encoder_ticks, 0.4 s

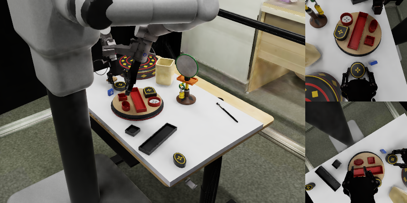R joints 85 18 -120 -98 19 9 56, 238 -1 112, -30 13 -94, 52 85 -5, 37. L joints -36 58 75 -90 -12 7 -48, 318 185 23, -5 -52 -85, -100 7 1, 61. Camera -359 -932 783, 51 66 -55, 79 -61 0
3013,2258,681,936,2265,2151,2683,37,1643,2709,2896,1025,1906,2122,1504,61

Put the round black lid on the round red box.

3108,2365,777,808,2358,2291,2735,36,1617,2735,2865,896,1864,2232,1507,20
